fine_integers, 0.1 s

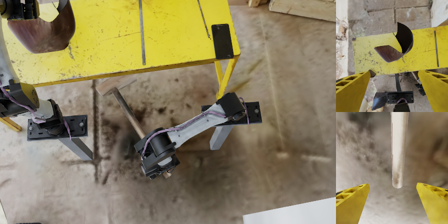R -99 -45 -409, 2 10 -99, 46 -88 -8, 94. L 277 349 313, 48 0 -88, -2 -100 -1, 94. Camera -376 -51 1208, 32 -3 -95, -8 -100 0
-9894,-4510,-40939,-29628,-7244,-670,9440,27709,34914,31325,-30437,283,-7723,9440

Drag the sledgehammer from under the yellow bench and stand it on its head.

-9279,-5907,-41321,-30035,-7383,-1071,9440,27709,34914,31327,-30437,284,-7724,9440
